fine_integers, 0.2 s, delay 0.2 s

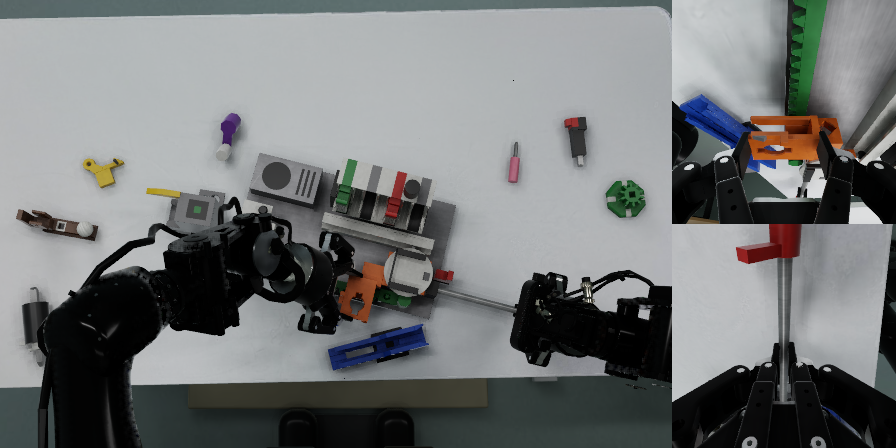R 302 -249 43, 23 21 -95, -95 25 -17, 10. L 328 5 57, -12 -48 -87, 97 -25 1, 62. Camera 186 27 1243, 21 0 -98, -1 -100 0
30244,-24880,4349,-17480,22203,395,979,32829,457,5718,21844,16848,-5749,6190

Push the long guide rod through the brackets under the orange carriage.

30753,-23100,4252,-17504,22235,357,0,32822,460,5716,21830,16847,-5746,2144
